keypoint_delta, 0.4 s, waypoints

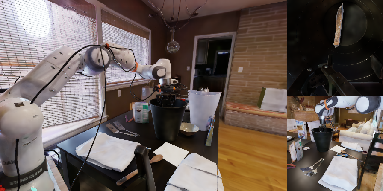R 173 287 912, 11 99 6, -92 8 38, 65. Camera 522, 0 22 98, 100 -1 0

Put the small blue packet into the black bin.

R502504500495501508502498503
